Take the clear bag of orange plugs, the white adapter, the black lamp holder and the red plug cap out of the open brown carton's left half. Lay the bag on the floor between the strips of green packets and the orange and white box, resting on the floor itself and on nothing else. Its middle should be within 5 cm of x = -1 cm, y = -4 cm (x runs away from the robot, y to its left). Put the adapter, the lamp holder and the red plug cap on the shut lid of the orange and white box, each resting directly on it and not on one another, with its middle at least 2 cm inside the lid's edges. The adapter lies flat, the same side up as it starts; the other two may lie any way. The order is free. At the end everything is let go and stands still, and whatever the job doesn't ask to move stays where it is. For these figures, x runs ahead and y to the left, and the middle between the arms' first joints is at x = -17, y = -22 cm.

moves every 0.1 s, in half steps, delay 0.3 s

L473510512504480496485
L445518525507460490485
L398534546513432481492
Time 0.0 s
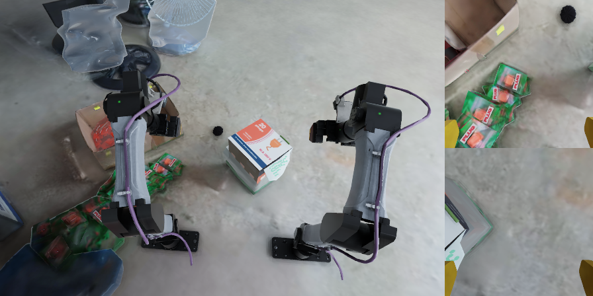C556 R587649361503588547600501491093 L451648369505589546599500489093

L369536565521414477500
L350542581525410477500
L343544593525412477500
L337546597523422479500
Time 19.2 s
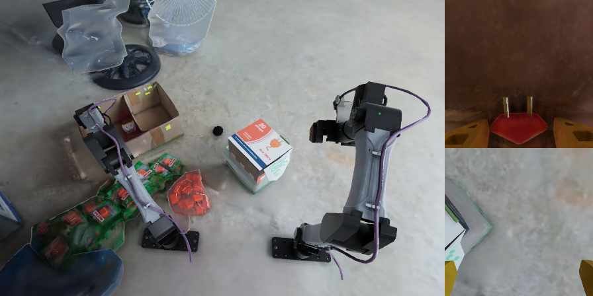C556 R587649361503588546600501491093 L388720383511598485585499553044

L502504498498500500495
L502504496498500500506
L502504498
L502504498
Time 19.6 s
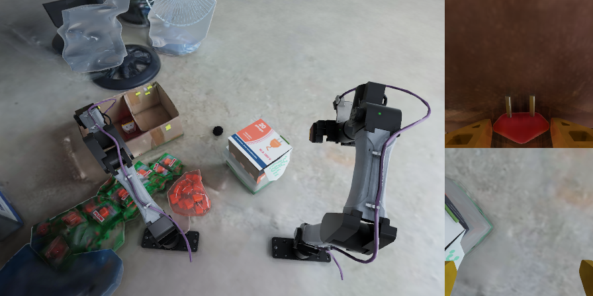C556 R587649361503588546600501491093 L388720383511598485585499553041

L502504498
L502504498
L502504498
L502504498
L502504496
L502504498
L502504498
L498480502504500504500
L496454506508500508500
L491404515521500517500
L485354523532500526500
L476300537546502535500
L471266546556502543500
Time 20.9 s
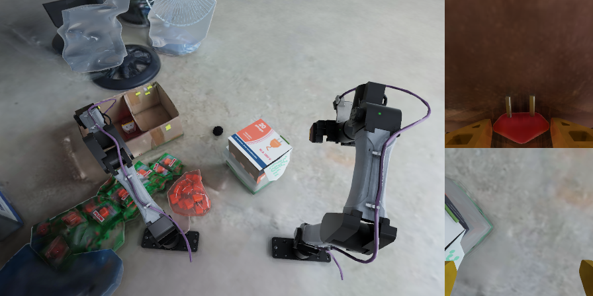C556 R587649361503588546600501491093 L388720383511598485585499553041

L490264545556504543500
L514276541552508539500
L566308528542518528500
L605330522535524522500
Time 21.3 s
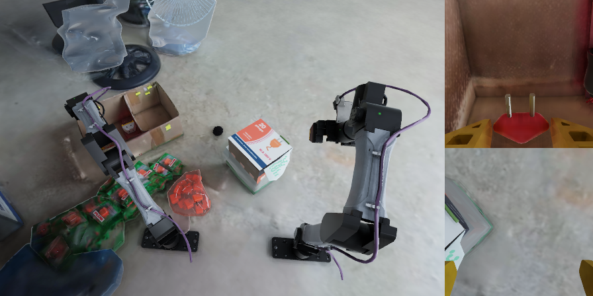C556 R587649361503588546600501491093 L385695386496600504585502553041

L643362506527532515500
L664390493519538509500
L670410486516540505500
L668422487516542503500
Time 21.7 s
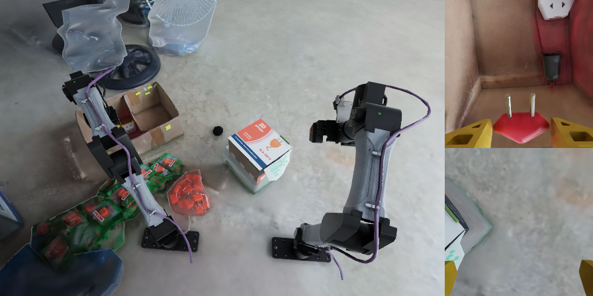C556 R587649361503588546600501491093 L399673390487597519591504542041

L670426486518546503500
L669426484520548501500
L671426484524552501500
L671428482524552499500
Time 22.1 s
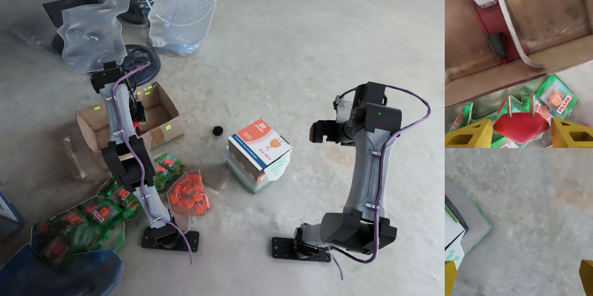C556 R587649361503588546600501491093 L425666388492597521598504521041

L673434482522554495500
L675438482522556493500
L675442484520556491500
L676440486521554489500
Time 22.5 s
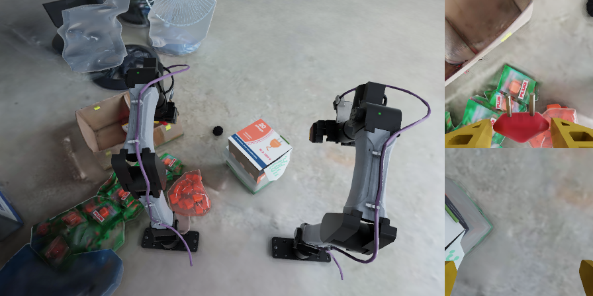C556 R587649361503588546600501491093 L454660386499597525599504490041

L678444490519552487500
L680462492515552487500
L684474494511548485500
L684476492511546485500
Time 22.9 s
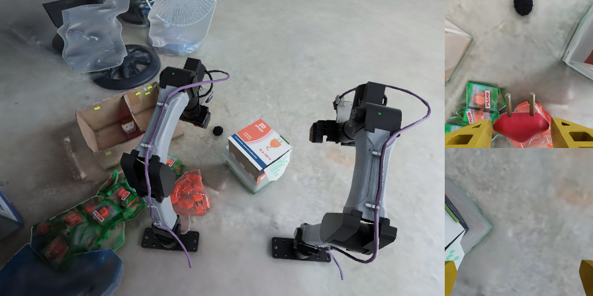C556 R587649361503588546600501491093 L483656381508596527591504458041

L684476492513542481500
L684478490515540479500
L662498489509532483500
L640514492505526486500
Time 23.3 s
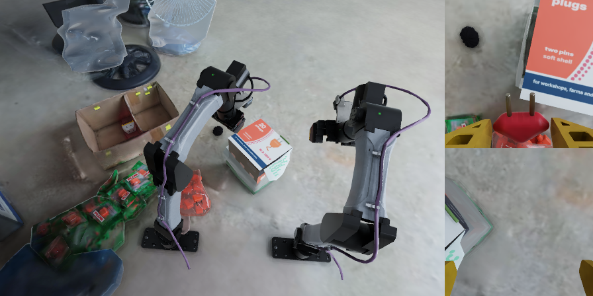C556 R587649361503588546600501491093 L512657379516596524575504434041

L590536495498514494500
L552548499492508500500
L530534502494502498500
L522528503494500498500
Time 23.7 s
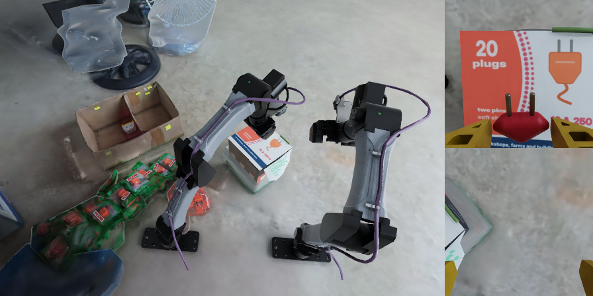C556 R587649361503588546600501491093 L536663377521595521561504421041

L518522505494500496500
L518520505496500496500
L516510503498500494500
L518504503498500492500
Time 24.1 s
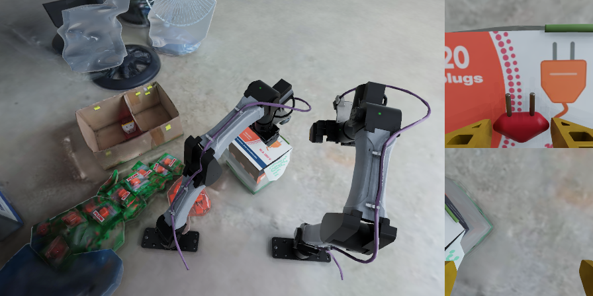C556 R588649361503588546600501491093 L539672376515598514560503420041

L516504503498500492500
L516504503498500492500
L518504501498500492500
L518504501498500492500
L518504501498500492500
L516504501498500494500
L514504499
L512504501
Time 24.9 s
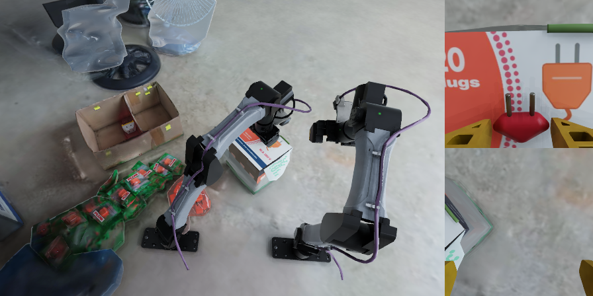C556 R588649361503588546600501491093 L539673376515598514560502420041

L512504501
L506500500500500498533
L500498496500500500533
L498492498502500500519
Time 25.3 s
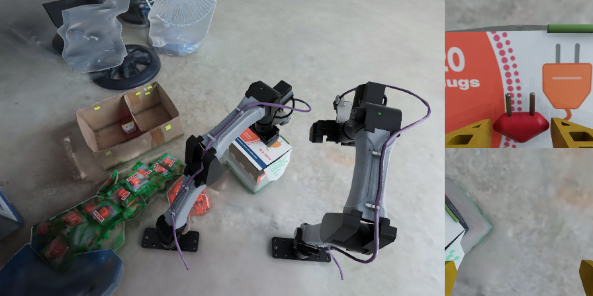C556 R588649361503588546600501491093 L539673376515598514560502420041

L498486496
L496464494508502494500
L493440490513502489500
L483410487517500483500
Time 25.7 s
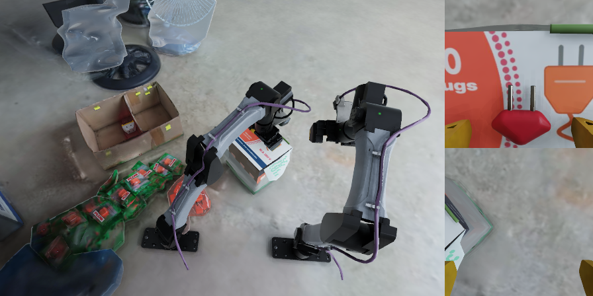C556 R588649361503588546600501491093 L539674377515598512560501420073

L473380485523500477500
L436368494525486477500
L398368504523472477500
L353396522515448481500
L328426540507430486500
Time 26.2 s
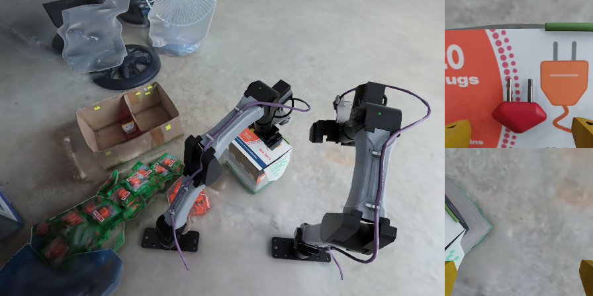C556 R588649361503588546600501491093 L538669375518597514561500420073

L322454548503412484500
L328468548503400480500
L332472545507384474500
L336464549512374467500
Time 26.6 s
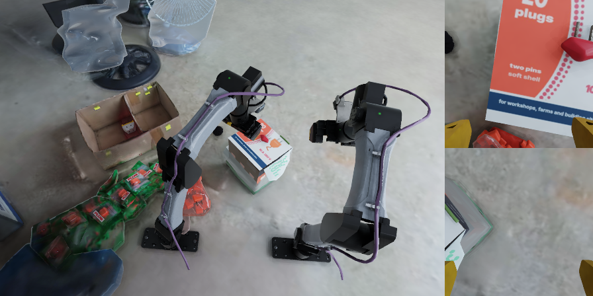C556 R588649361503588546600501491093 L515662378516597517580497440073

L339460553518364465500
L339460557522358463500
L339464557524354463500
L339464557526352464500
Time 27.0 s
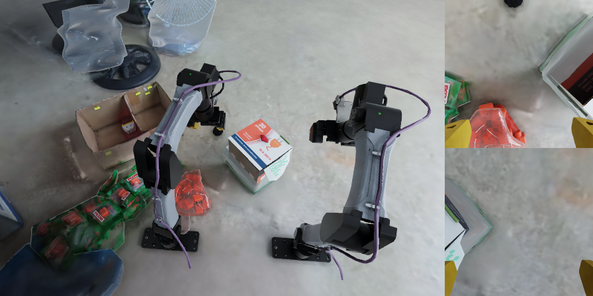C556 R588649361503588546600501491093 L486666384511598516599489498073

L337462559528354464500
L335462559530356466500
L333470561530366468500
L331480566530372470500
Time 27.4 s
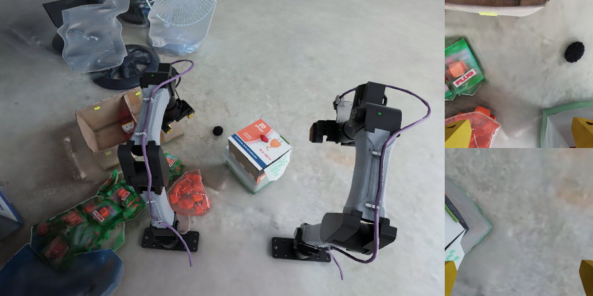C556 R588649361503588546600501491093 L458669391509597524570477567073

L328486570531386474500
L324478574533394480500
L324476578533410488500
L326482578532424492500
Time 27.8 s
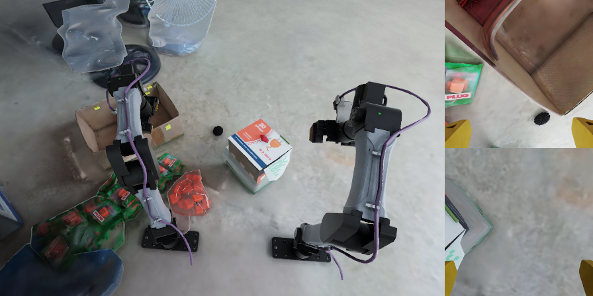C556 R588649361503588546600501491093 L428673398502595532497468595073

L354510574524446497500
L380536569514464499500
L425560564506482502500
L453572563500492502500
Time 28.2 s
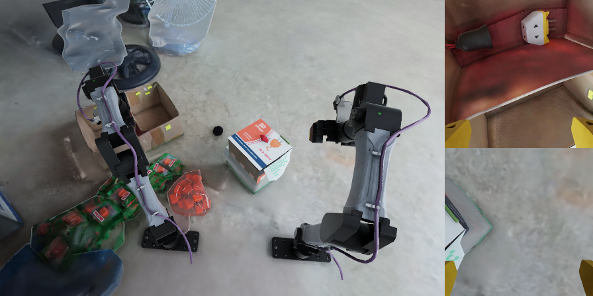C556 R588649361503588546600501491093 L405678407496593538459464584073

L475558553500498502500
L481536551504500506500
L486498539509502510500
L488468531513502511500
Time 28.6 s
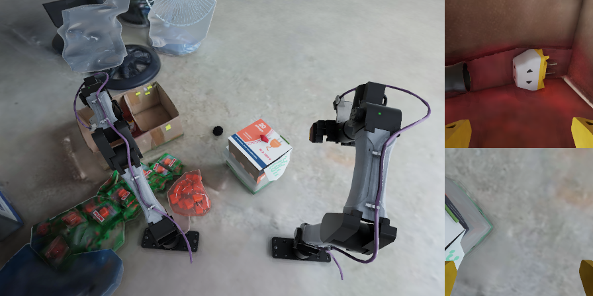C556 R588649361503588546600501491093 L393699414499595531447473580073

L485450527515500513500
L483450525515500513500
L485452523513500513500
L485454523513500513500
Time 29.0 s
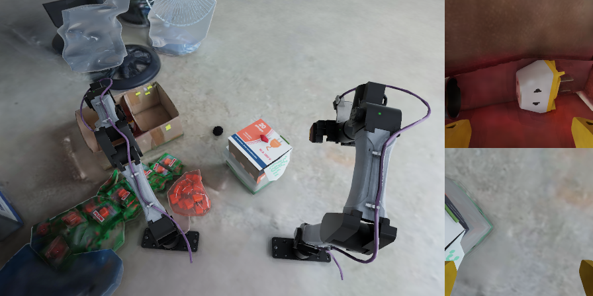C556 R588649361503588546600501491093 L393705416501596529447476581073

L487460519511500511500
L491474511507500510500
L492480504504500508500
L492484500502500506500
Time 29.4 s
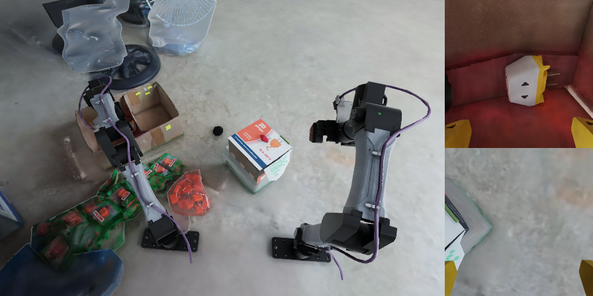C556 R588649361503588546600501491093 L393702418499595532447472580073

L494484498
L496486498
L496486498
L498486498
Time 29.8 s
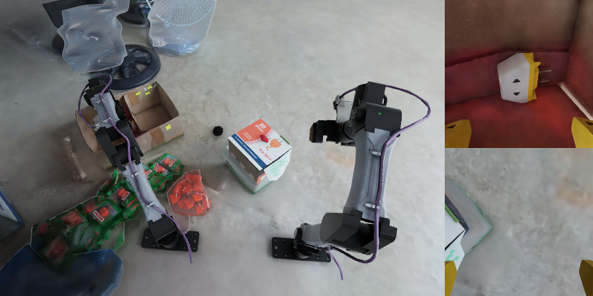C556 R588649361503588546600501491093 L392701419497594534448470580073

L500486498
L500488498
L500490498
L502490498
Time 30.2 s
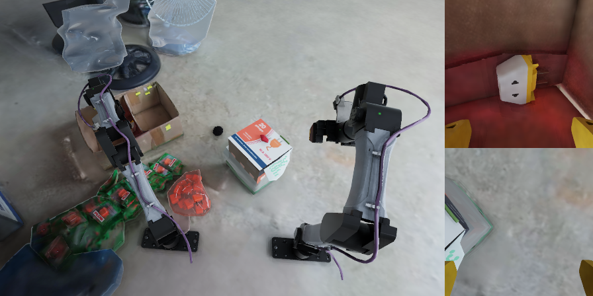C556 R588649361503588546600501491093 L392701419496594533448469580073

L502492498
L502496498
hold
L502506498
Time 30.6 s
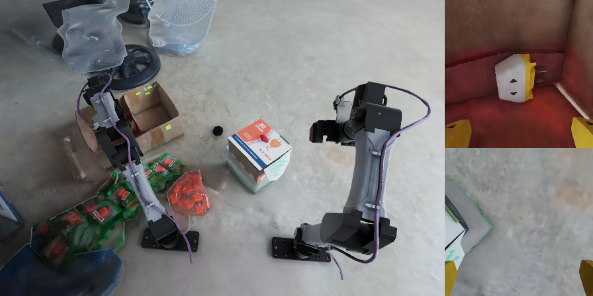C556 R588649361503588546600501491093 L391699420496594534448469579073

L502506498
L502506498
L502506498
L502526506496502498500
L503546512494504496500
L501574522492506494500
L503608526485506491500
L505628520481506489500
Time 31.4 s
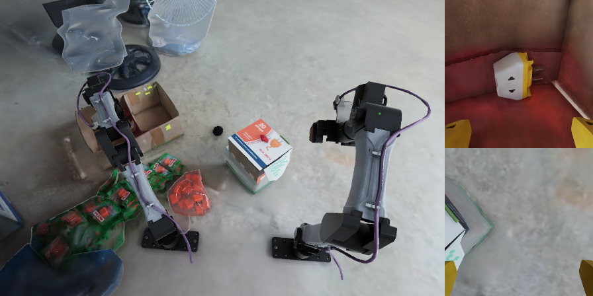C556 R588649361503588546600501491093 L391698420495593535448467579073

L511626509479504487500
L512604501483504489500
L508584504487502491500
L508570502490502493500
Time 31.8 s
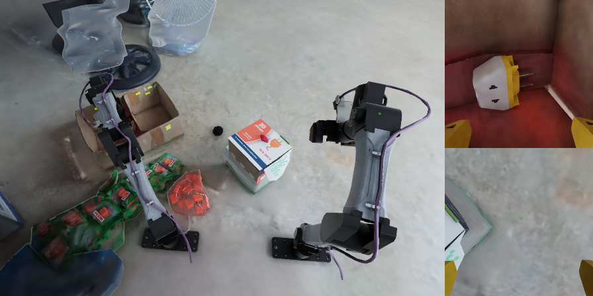C556 R588649361503588546600501491093 L390705425495593536450467580073

L508566500490502493500
L510566493488502493500
L510562493490502493500
L510562493490502493500
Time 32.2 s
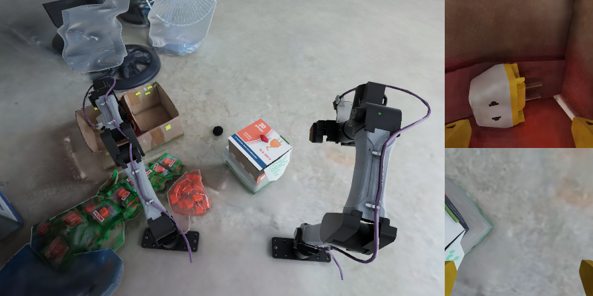C556 R588649361503588546600501491093 L390709426496594534451469581073

L510562493488500493500
L510560491488500493500
L508546494492500492500
L504516496
L500492500
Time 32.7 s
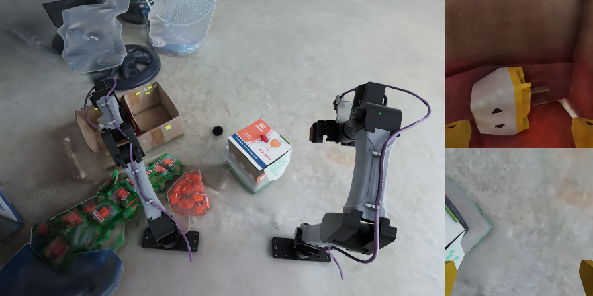C556 R588649361503588546600501491093 L391713426498595532451471582073

L500490498
L500490498
L500490498
L500490498
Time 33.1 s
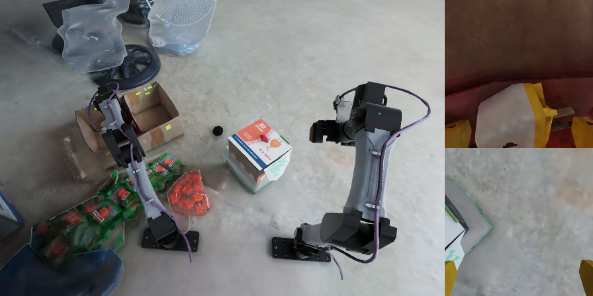C556 R588649361503588546600501491093 L391719425500596528450475583073

L500490500
L500490500
L500490500
L500490500
L500488502
L500488502
L500488502502500500495
L500490502502500502495
L500490502502500502490
L500490502502500502490
L496490502502500502490
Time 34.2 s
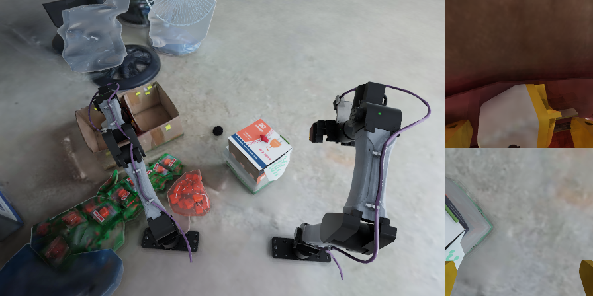C556 R588649361503588546600501491093 L392719425500596528450475583070

L496496502502500502490
L498500502500500500490
L498500502500500500490
L498500502500500500490
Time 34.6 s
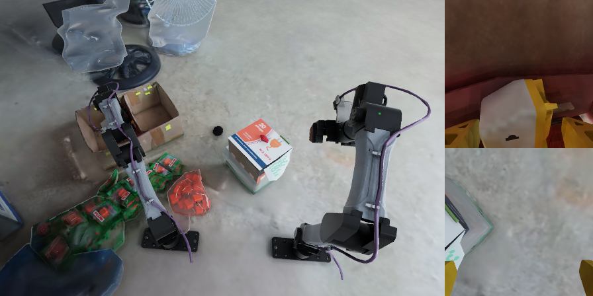C556 R588649361503588546600501491093 L392717425500596529450475583056

L498500502500500500490
L500502502500500500495
L500506500500500500495
L500508498498500500495
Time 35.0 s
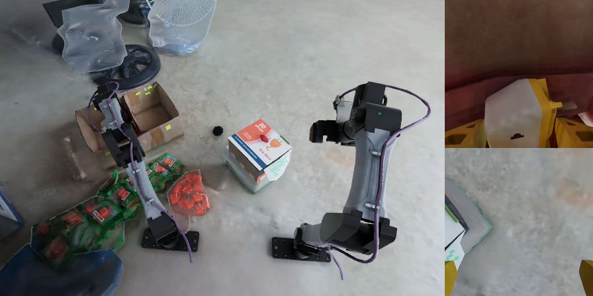C556 R588649361503588546600501491093 L392717425499596529450474583048

L500508498498500500505
L500508498
L500508498
L500508498
L500508498
L500508498
L500508498
L500508498
L500508498
L500508498
L500508498
L500506500
L500504500
hold
